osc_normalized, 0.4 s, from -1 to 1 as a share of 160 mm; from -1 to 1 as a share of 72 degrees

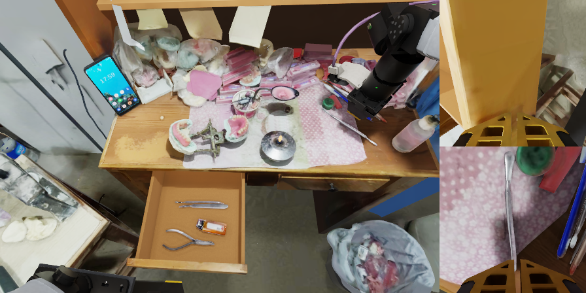R 447 -253 219, 9 1 -100, 76 -65 6, 0. L 31 125 116, 64 5 -76, -76 -4 -65, 0. Camera 56 -1 707, 48 11 -87, 12 -99 -6

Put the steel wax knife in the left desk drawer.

[0.015, 0.002, -0.087, -0.003, 0.025, 0.001, 0.48, 0.000, 0.000, 0.000, 0.000, 0.000, 0.000, 1.00]
